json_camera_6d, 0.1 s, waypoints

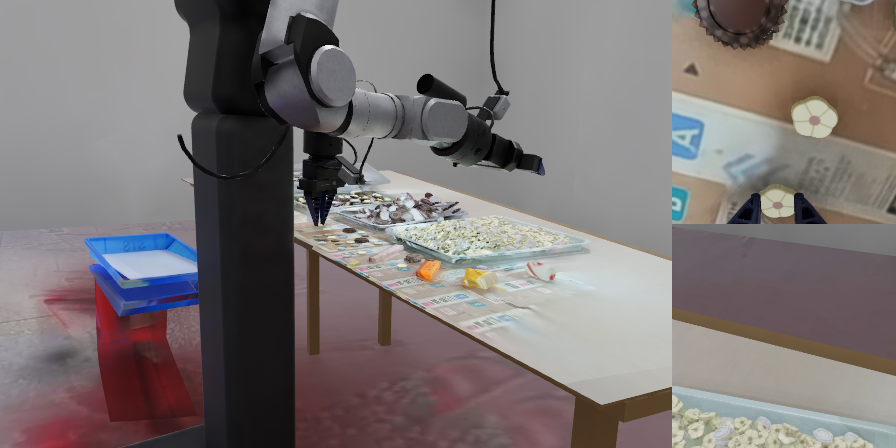R 356 -109 1160, 72 14 67, 65 18 -74, 103. L -37 -5 1353, -1 98 21, -70 15 -70, 17. Camera 299, 0 -98 -22
{"right": {"position": [0.356, -0.109, 1.160], "rotation": [0.227, -0.973, -0.040, 0.650, 0.182, -0.737], "gripper": 0.103}, "left": {"position": [-0.037, -0.005, 1.353], "rotation": [0.718, 0.154, -0.679, -0.696, 0.148, -0.703], "gripper": 0.017}}

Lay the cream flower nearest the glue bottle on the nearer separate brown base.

{"right": {"position": [0.356, -0.109, 1.160], "rotation": [0.227, -0.973, -0.040, 0.650, 0.182, -0.737], "gripper": 0.103}, "left": {"position": [-0.037, -0.015, 1.351], "rotation": [0.721, 0.159, -0.674, -0.693, 0.152, -0.705], "gripper": 0.009}}
